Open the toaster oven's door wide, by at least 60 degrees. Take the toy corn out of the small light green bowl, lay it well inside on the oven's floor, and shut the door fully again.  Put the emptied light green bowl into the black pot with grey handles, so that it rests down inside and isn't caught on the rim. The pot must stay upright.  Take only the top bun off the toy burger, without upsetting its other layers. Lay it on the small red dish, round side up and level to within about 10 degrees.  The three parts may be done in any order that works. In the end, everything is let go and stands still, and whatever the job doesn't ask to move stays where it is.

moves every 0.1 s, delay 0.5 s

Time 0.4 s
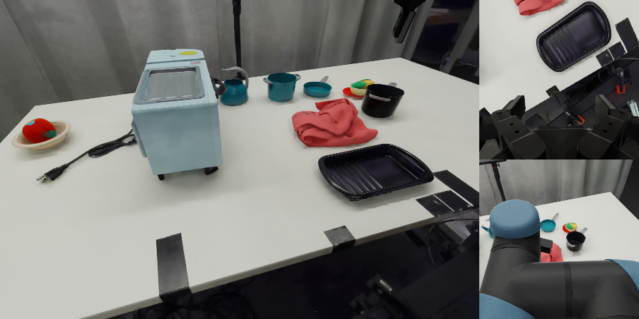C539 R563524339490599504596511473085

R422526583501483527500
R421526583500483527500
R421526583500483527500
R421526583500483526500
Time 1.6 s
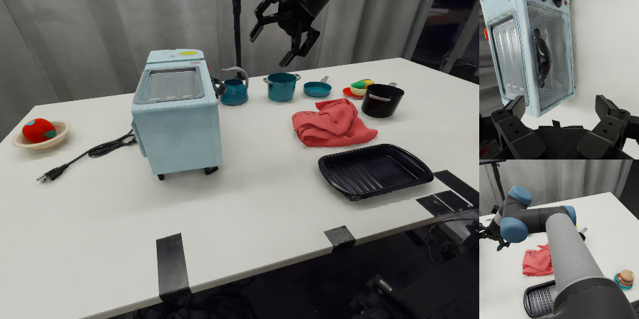C539 R511539394436576490576565509085

R496504501
R497503500
R498503499
R499502499
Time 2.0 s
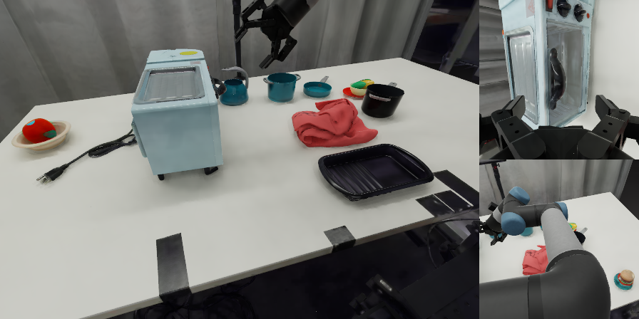C539 R503542404429569486568572514085

hold
hold
hold
R496505498499500500460
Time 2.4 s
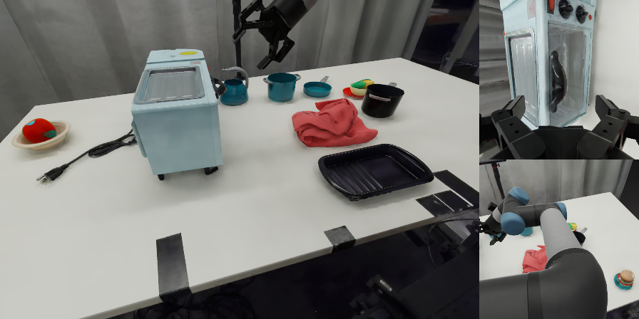C539 R502543404428568486567573514085

R491510496499500500460
R483518493500500500460
R477525491
R474528490500500500460
R472530490500500500465
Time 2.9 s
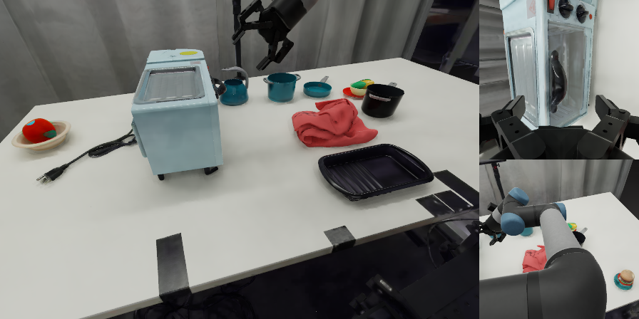C539 R501543404428568485567573514085

R475526491499500500480
R479522493499501500484
R483518494499501500487
R485516496500501500495
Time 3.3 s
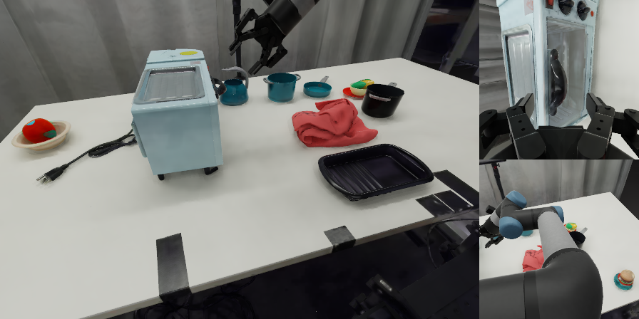C539 R498547403428568485567573514057

R487515496
R487514497
R491512498
R495511499499500501500
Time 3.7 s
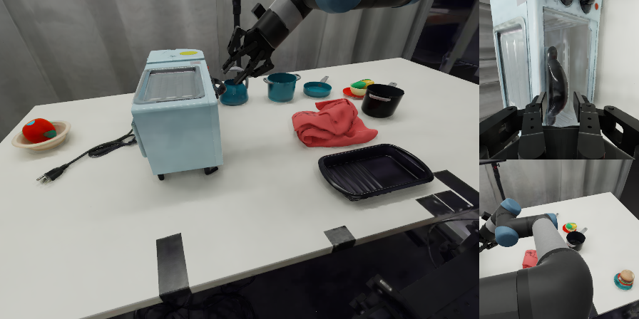C539 R492553401428568485567573514031

R504510501499500504500
R512509502498500508500
R522511504497500513500
R530512506496500517500
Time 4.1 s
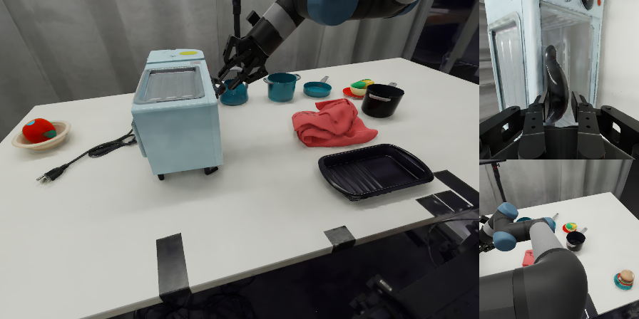C539 R488557400428568486567573514029

R534514507496500519500
R535515507496500520500
R532509507496501518500
R529503506496501517500
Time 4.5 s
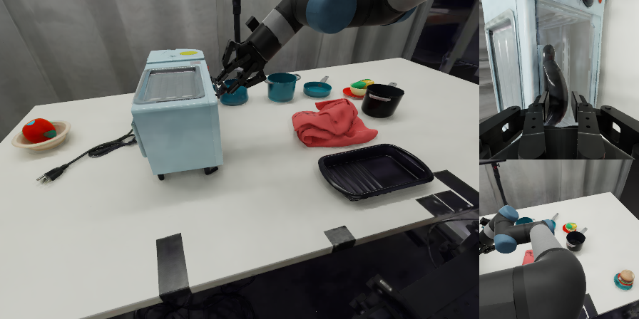C539 R489559400426565485564576513029

R522497505497501513540
R516493504498501510540
R510493503499501507540
R505494502499500504540
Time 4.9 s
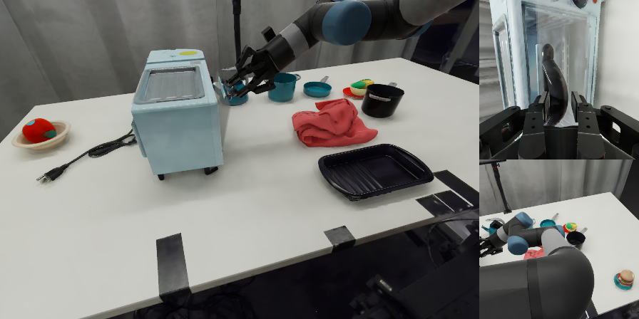C539 R496562401416552482551585511029

R505502502500500499534
R506510502501500495520
R511522503502500490506
R515532504503501486500
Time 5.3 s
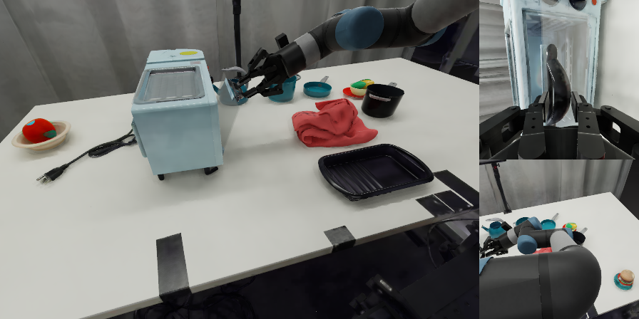C539 R501562402411542482542591509036

R517541504503501484500
R517548504503501483500
R515552503503500483500
R512555502503500483500
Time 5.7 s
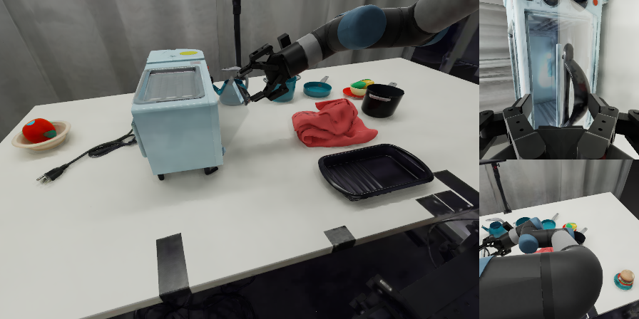C539 R502562402411543481542590509069

R507555501503500484500
R503553500503500485500
R500547500502500487500
R498541500502500489500
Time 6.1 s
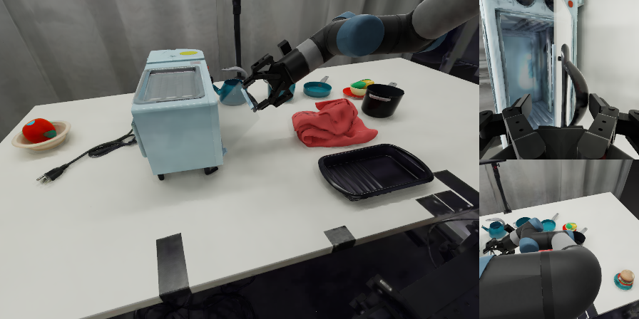C539 R505571403417554483552584511070

R502531500501500492500
R506523501501500495500
R507515501
R506509501
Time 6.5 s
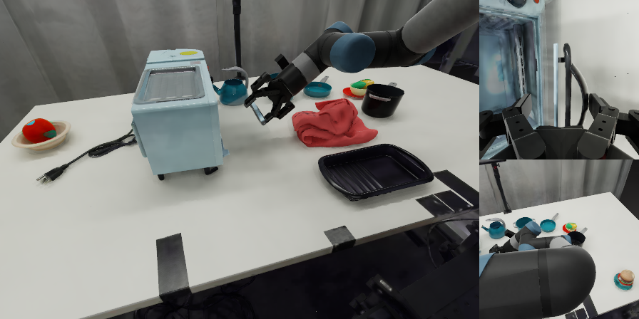C539 R507585403426566485564575514070

R505505501
R504502501
R503501501
hold
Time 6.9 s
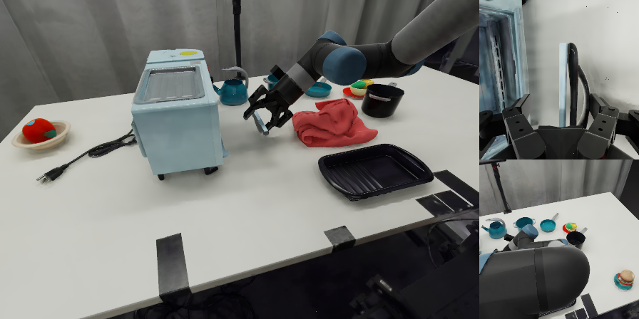C539 R507592403430570485569571515070

hold
hold
hold
hold
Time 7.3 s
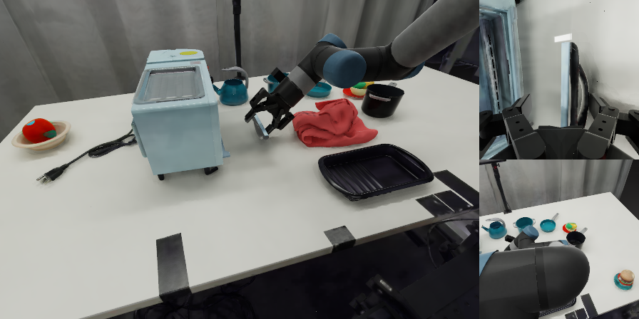C539 R508594403431571485569571515070

R507497501
R514495503
R525485505
R533474507
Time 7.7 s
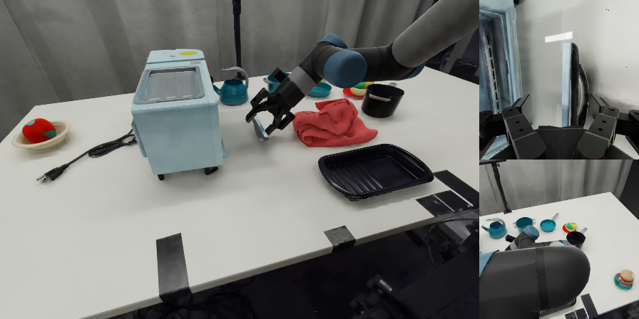C539 R509594404431571486569571515070

R539456508501501497500
R542440509501500494500
R545426511502502489500
R548416512501503486500
R556421519497511486477
R564430525493519488477
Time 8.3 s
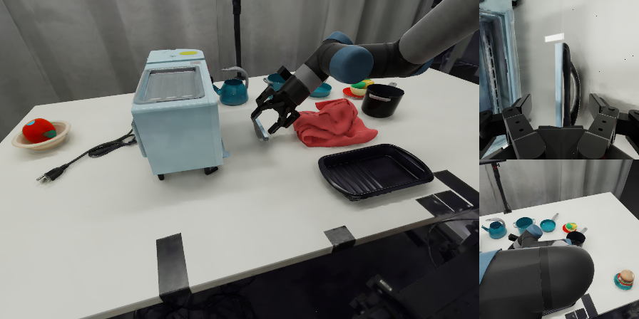C539 R514592405431571485569571514070

R575448535487531493477
R584464544482541497490
R591477550478549500484
R595485554476554502500
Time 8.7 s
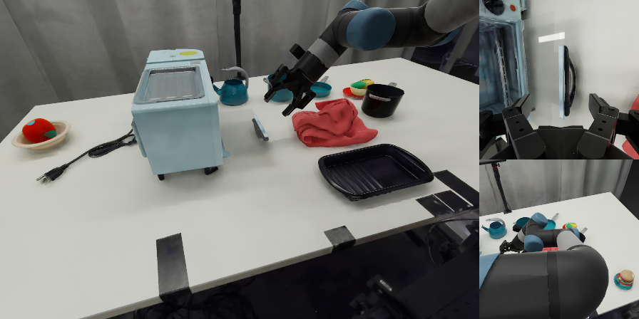C539 R524577407436576486574565513070

R597490556474556503500
R599494556474557504500
R600496557473558504500
R600497557473558504500
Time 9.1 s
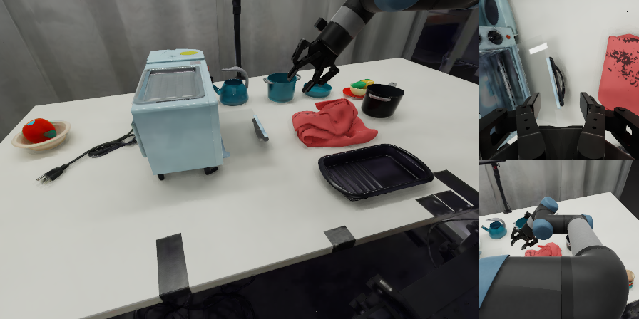C539 R544564416439579494579559485047

R600498557473558504500
R600498557473558504500
R601498557474558504500
R601498557474559504500
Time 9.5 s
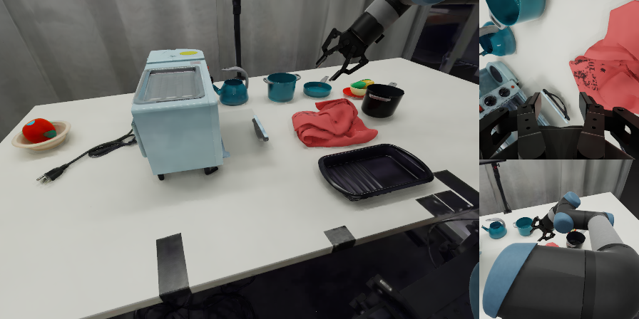C539 R564562428438578505563554444047

R601498557474559504500
R601499557474559504500
R592506553476553504500
R582513548478548504500
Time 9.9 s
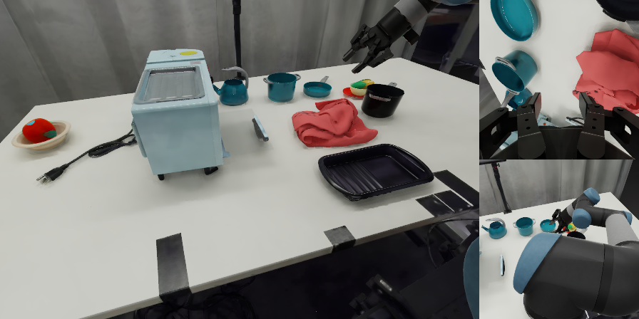C539 R591561444441579518521536409047

R560527538483537503500
R542538530487527502500
R524541520492517501500
R512541514495510501500
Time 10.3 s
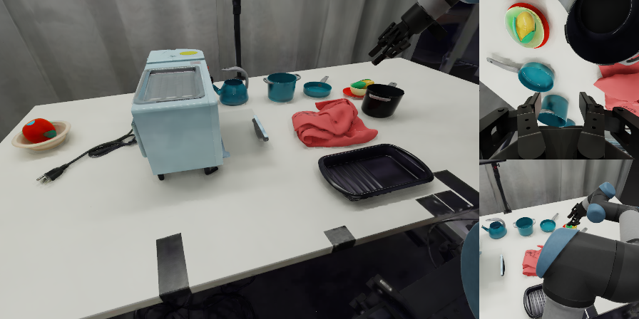C539 R615561458450582527473515405047

R505530508498506500500
R502520505499503500500
R500511503
R499506501
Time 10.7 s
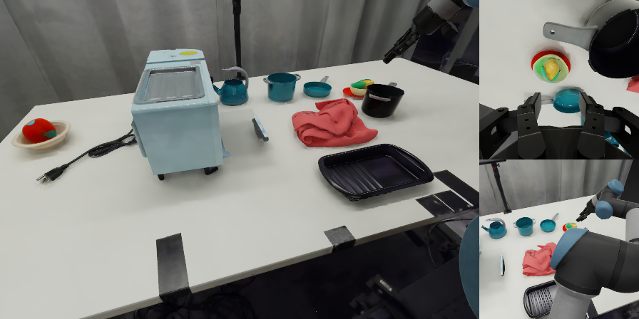C539 R628566466456585529448502415047

R499504501
R498503500
R498502500
R498501500
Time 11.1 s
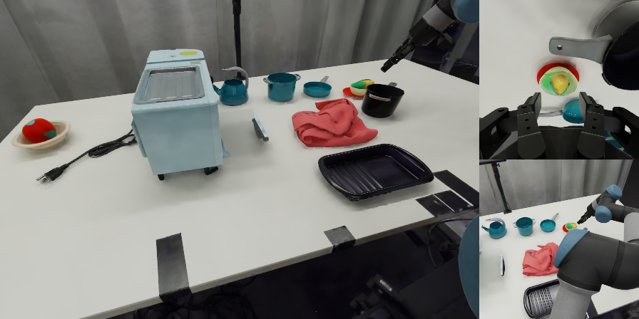C539 R630574468458586530443500418047

hold
hold
hold
hold
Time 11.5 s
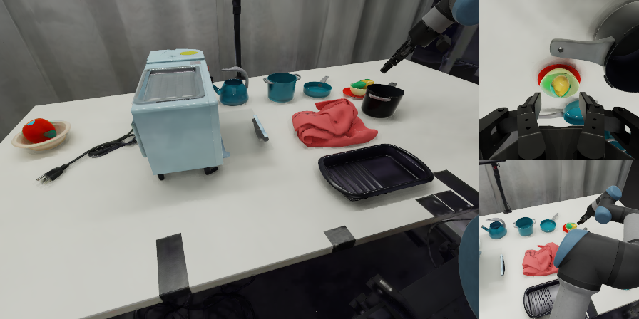C539 R630575469458586530442500418047

hold
R495506504500498500500
R490512508500496500500
R482522515500494500500
R476530521500491500500
R473536522500492500500
R472539522500493500500
R476536518500495500500
R479532514500497500500
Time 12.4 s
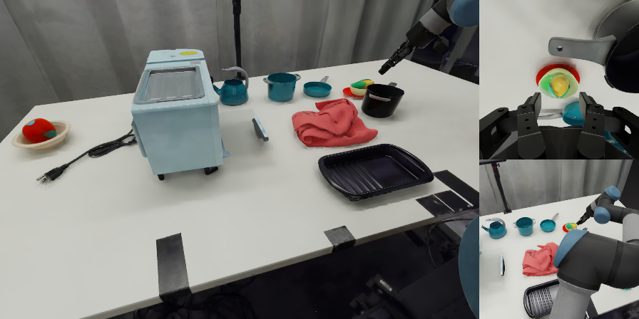C539 R628577470457586529444500417047

R484526511
R487522509
R492515506
R495509504
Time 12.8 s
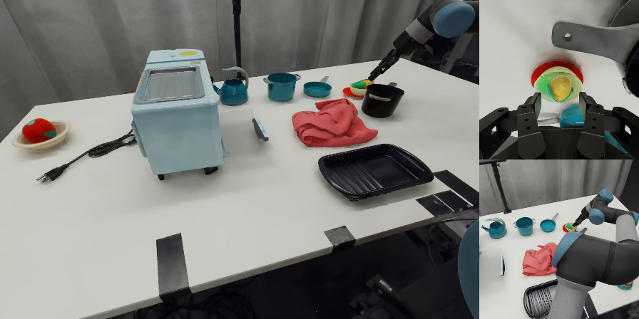C539 R622586475456586525449499414047

R498504503
R499501502
hold
hold
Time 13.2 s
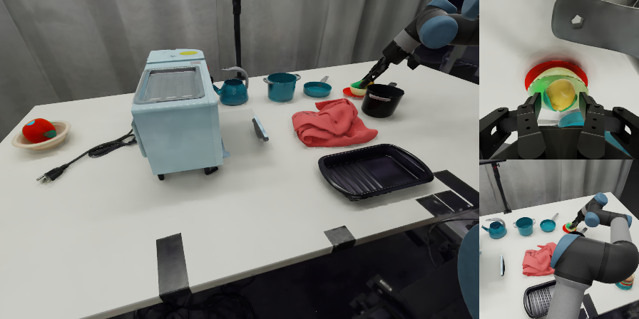C539 R618592477455586525450499413047

hold
hold
hold
hold
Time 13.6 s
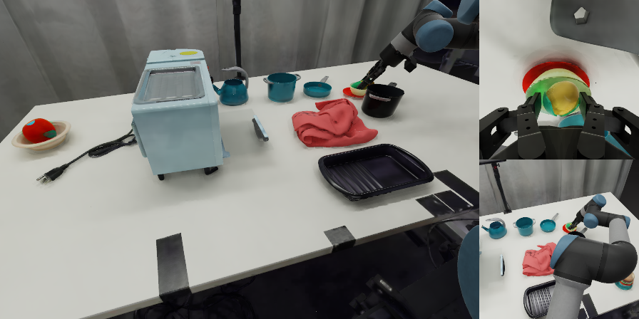C539 R617593478455586525450499413047

hold
R501500500500500500460
R501500500500500500460
R501500500500500500460
hold
R500500500500500500460
R500501499500500500468
R500501499500500500469
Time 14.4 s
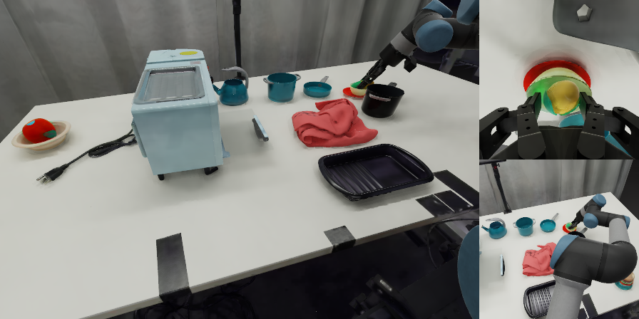C539 R617593478455586525450499413047

R500501499500500500469
R500500499
hold
hold
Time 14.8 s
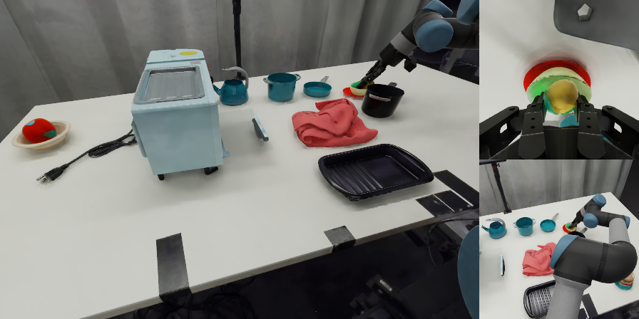C539 R617593478455586525450500413031

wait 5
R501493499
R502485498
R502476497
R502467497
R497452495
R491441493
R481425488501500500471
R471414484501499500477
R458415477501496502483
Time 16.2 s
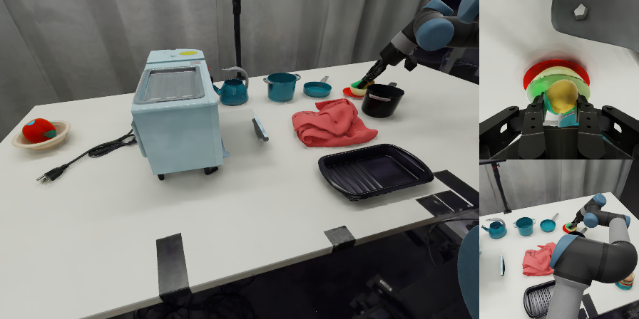C539 R617591477455586524450499413031

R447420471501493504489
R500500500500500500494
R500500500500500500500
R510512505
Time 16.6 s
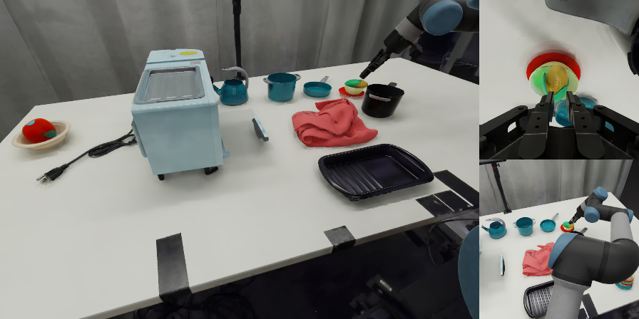C539 R615578475455586525450499413011

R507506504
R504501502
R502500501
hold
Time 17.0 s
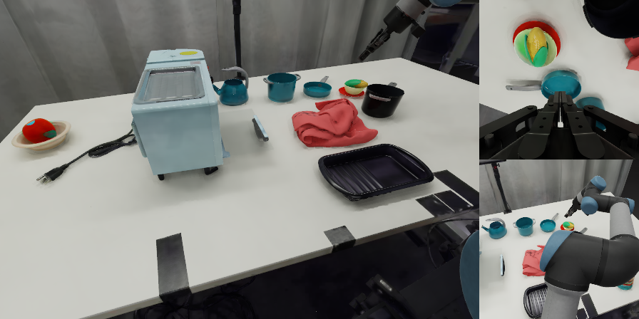C539 R608566471453585523453498412001

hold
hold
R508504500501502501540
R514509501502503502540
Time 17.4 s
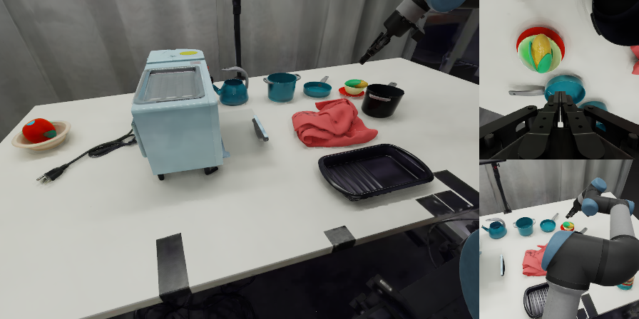C539 R609568473454586524452499412001

R528519501503506504540
R539528501504509505540
R538534503504509505540
R532537505504509505527
R519535506503506504513
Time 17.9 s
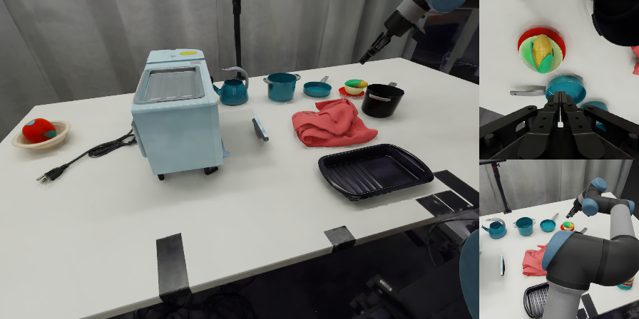C539 R611568473454585525451499413001

R507532507502504503508
R501524506501502502505
R498516504
R497510502
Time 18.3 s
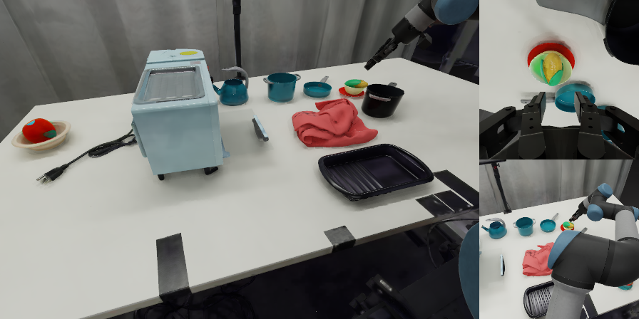C539 R618574473453583530446500416039

R497505501
R497503500
R498501500
R498501500
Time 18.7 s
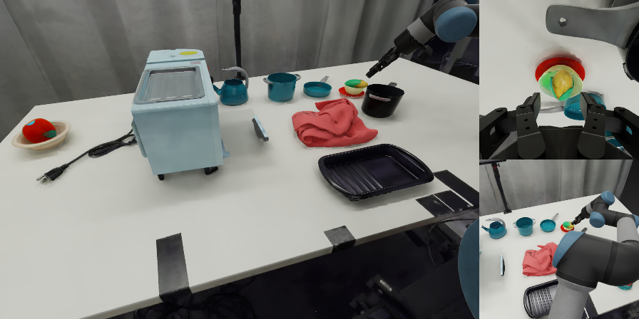C539 R621582475452581534442500418049

R498500500
hold
hold
hold
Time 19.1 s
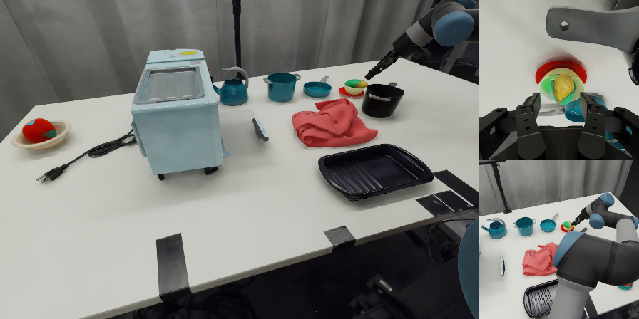C539 R621583476452581534442500418049

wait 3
R496504501
R492509503
R488515506
R484521507500501500500
R484523508
R485523509
R488521509
R490518508
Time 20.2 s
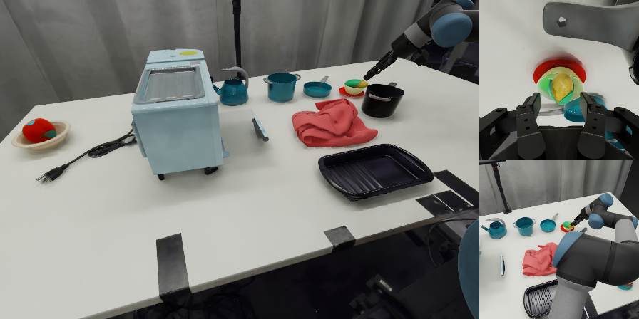C539 R620584476452581534443500418049

R492515507
R493513506
R495510505
R497507504
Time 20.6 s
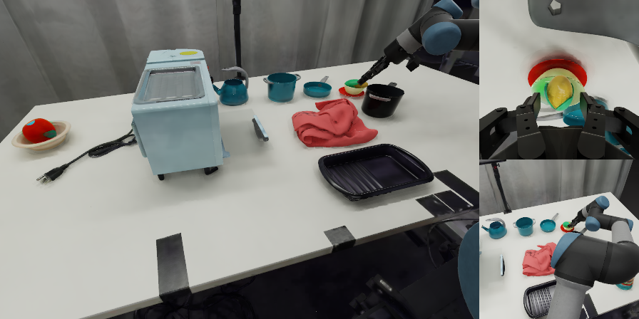C539 R616589477452581534442500418049

R498505502
R499504501
R500504500
R500503500
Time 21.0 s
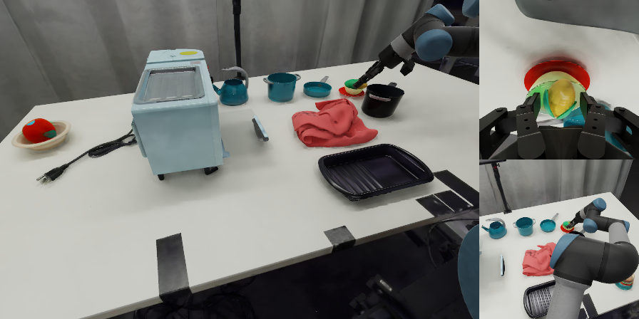C539 R614593479452581534442500419049

R500503500
R500503500
R500503500500500499460
R500503500500500499460
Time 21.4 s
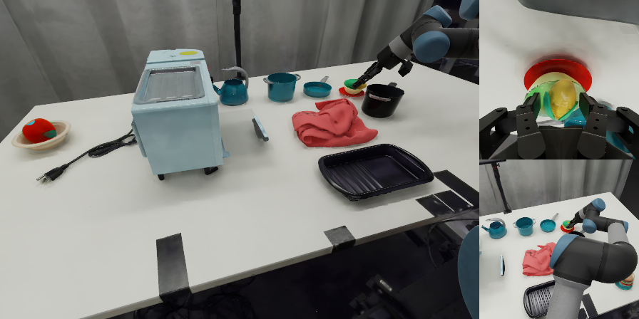C539 R613593480452581534442500419049

R500503500500500500460
R500503500
R500503499500501500460
R500503499500501500469
R501503499500501500470
R501503499499500500470
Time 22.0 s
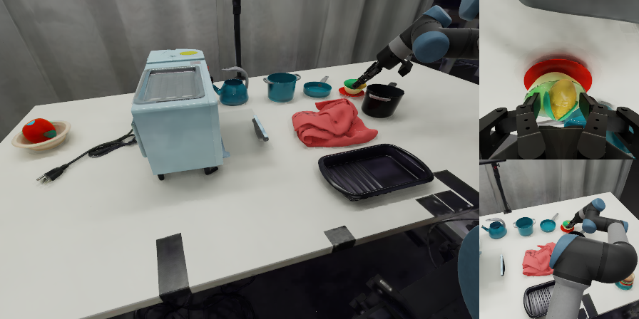C539 R613593480452581534442500418042

R501503499499500500470
R501502498
R501503499
R501503499
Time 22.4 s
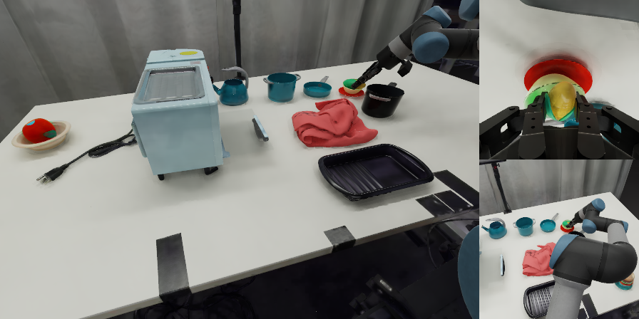C539 R613593480452581535442501419030

R501503499
R501503499
R501503499
R501503499
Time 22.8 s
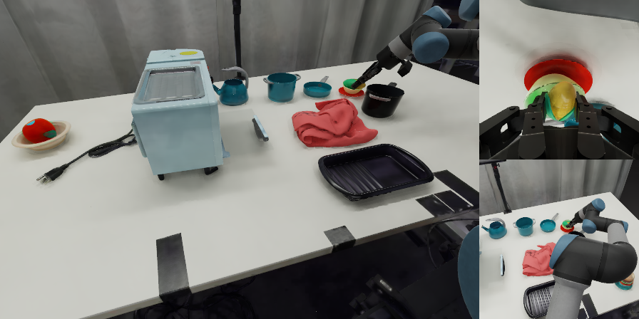C539 R613593480452581535442500419030

R501503499
R501503499
R500503499
R500503499
R501503499
R501500499
R501497499
R501493499
R501489499
R501484499
R501479499
R501480500
R501483501
R501486501
R501488502
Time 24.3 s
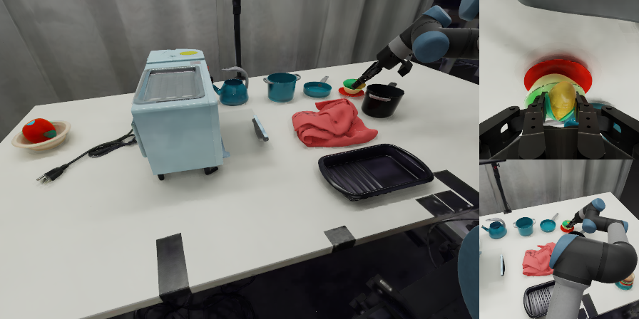C539 R613593480452581534442499419030

R501489502
R501490502
R501491502
R501493501
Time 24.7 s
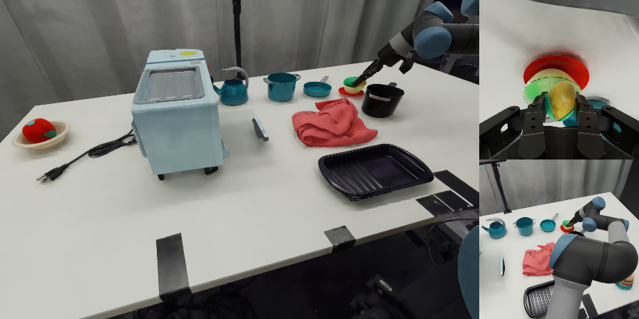C539 R613591479452581533442499419030

R501496500
hold
hold
R500502499
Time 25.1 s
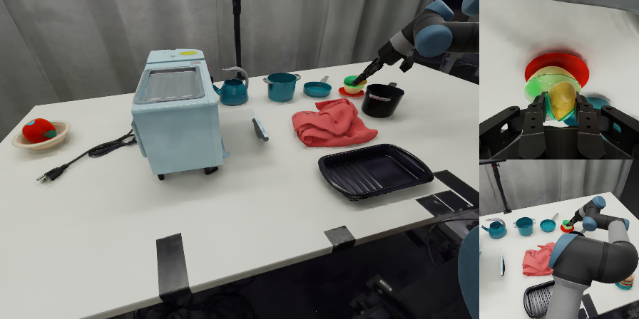C539 R613589480452581534442499419030

R500503499
R500503499
R500503500
R500502500
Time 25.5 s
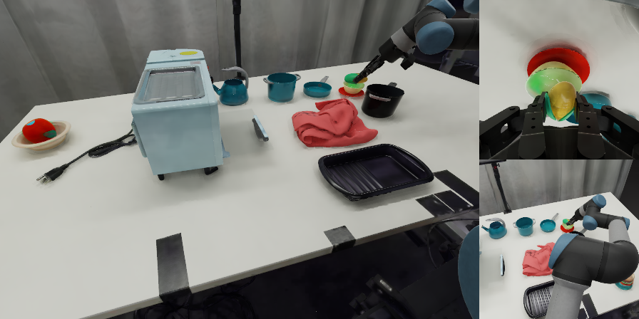C539 R613587480452581534442500419030

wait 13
R498493499
R496487498
R492471494
R487456492
R481440488
R477428486
R470427481500498501490
R464429477500495502490
R452441469501490504490
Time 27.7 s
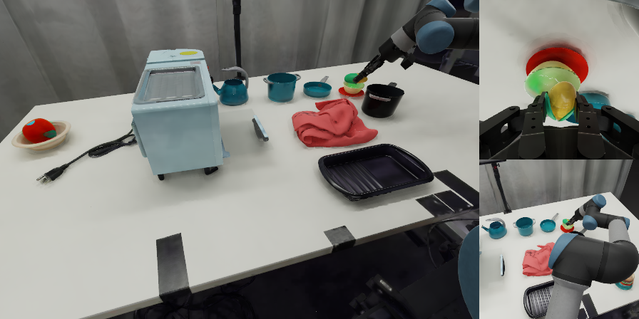C539 R613586479452581534442500419030

R442451462501486506490
R429467454501481508490
R420479448501477509490
R414488444501473511490
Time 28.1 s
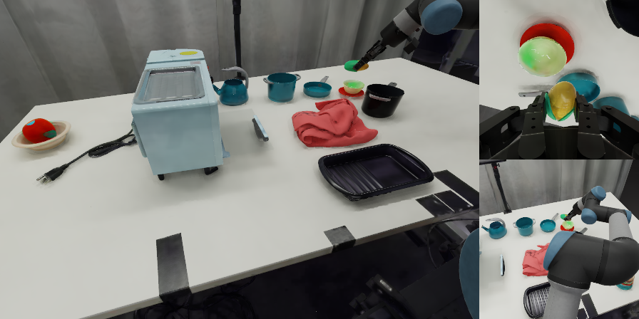C539 R608572476452581534442499418030

R410494441501471512490
R408497440501471512490
R408498439501470512490
R408498439501470512490
